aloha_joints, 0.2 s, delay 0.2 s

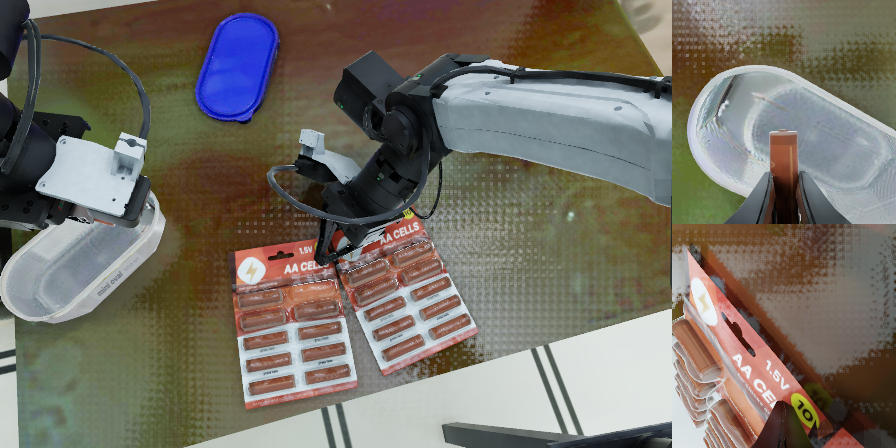R joints 32 129 88 -50 -46 0, 281 9 13, -39 60 -70, 36 -60 -71, 0. L joints -7 107 87 -72 7 101, 333 246 97, -6 -11 -99, -95 31 2, 13. Camera 118 51 547, 34 -11 -93, -15 -99 6
[-0.130, 1.866, 1.519, -1.262, 0.122, 1.762, 0.14, 0.559, 2.246, 1.540, -0.879, -0.795, 0.002, 0.00]

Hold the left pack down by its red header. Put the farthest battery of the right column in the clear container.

[-0.139, 1.905, 1.343, -1.042, 0.122, 1.753, 0.08, 0.559, 2.279, 1.519, -0.872, -0.713, 0.008, 0.00]
